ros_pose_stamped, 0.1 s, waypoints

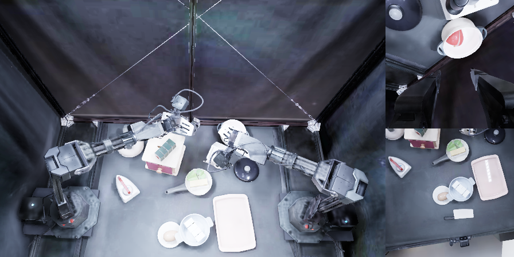R 256 -184 202, 41 -10 -90, 61 77 20, 40. L 349 0 171, 53 -54 -65, 53 82 -24, 66. Camera -220 1 1242, 45 -1 -89, 2 -100 2
right_pose: {position: {x: 0.2564, y: -0.1841, z: 0.2021}, orientation: {x: 0.340, y: 0.915, z: 0.028, w: 0.216}}
right_gripper: {position: 0.0401}
left_pose: {position: {x: 0.3494, y: 0.0000, z: 0.1713}, orientation: {x: 0.210, y: 0.884, z: -0.220, w: 0.355}}
left_gripper: {position: 0.0661}

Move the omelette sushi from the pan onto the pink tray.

right_pose: {position: {x: 0.2202, y: -0.1473, z: 0.2164}, orientation: {x: 0.385, y: 0.900, z: 0.012, w: 0.205}}
right_gripper: {position: 0.0402}
left_pose: {position: {x: 0.3417, y: 0.0398, z: 0.1842}, orientation: {x: 0.206, y: 0.886, z: -0.220, w: 0.352}}
left_gripper: {position: 0.0674}
